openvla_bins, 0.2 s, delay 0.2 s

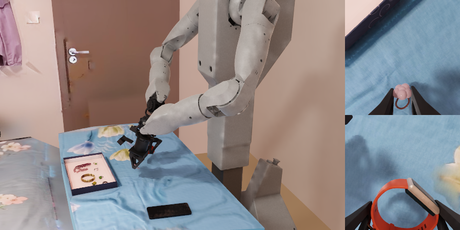R -121 157 1922, -23 96 16, -61 -27 75, 73. L -164 220 1807, -29 85 43, 34 -33 88, 20. Base. Camera 885, 0 -94 -34

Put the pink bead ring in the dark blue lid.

87 133 115 126 129 131 194 84 127 112 130 108 131 46 128 128 128
